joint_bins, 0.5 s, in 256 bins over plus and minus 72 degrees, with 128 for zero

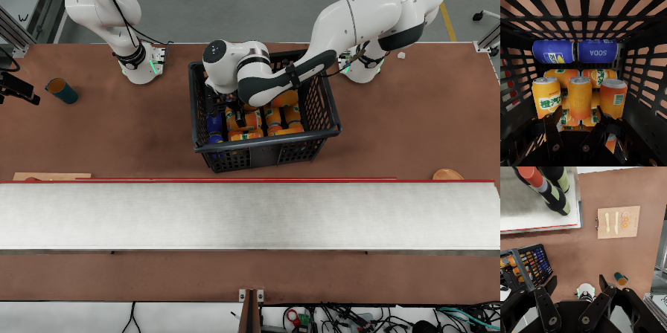R joints -2 -4 -1 -88 3 77 1, 489 -544 510, -12 4 -99, -7 -100 -3, 89. L joints -20 46 -56 -88 40 102 0, 330 -29 165, -4 17 -98, -99 -13 2, 77. Camera 830 11 1019, -32 -1 -95, 0 100 -1

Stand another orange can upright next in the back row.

128 128 128 128 128 128 128 255 127 128 131 123 131 135 125 221
